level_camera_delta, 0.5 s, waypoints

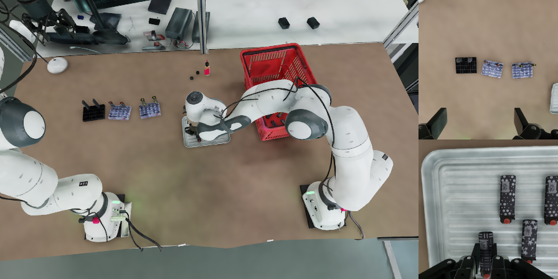R -72 1140 533, 0 100 -1, 99 0 16, 19. L -570 635 706, 1 100 -1, 99 -1 15, 88. Camera 1166, -1 91 41, 100 1 0

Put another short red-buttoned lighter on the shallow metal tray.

R496506504502501500481
